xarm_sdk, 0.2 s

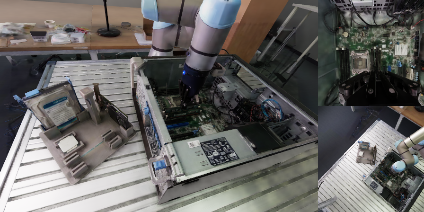R 391 -38 60, 0 0 -100, 100 0 0, 2. Camera 688 -268 414, -64 28 -72, 29 95 12
arm.set_servo_cartesian([391.1, -38.2, 60.3, -179.8, -0.1, 89.9])
arm.set_gripper_position(20)

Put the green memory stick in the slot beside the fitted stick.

arm.set_servo_cartesian([391.1, -38.1, 58.0, -179.8, -0.2, 89.9])
arm.set_gripper_position(0)
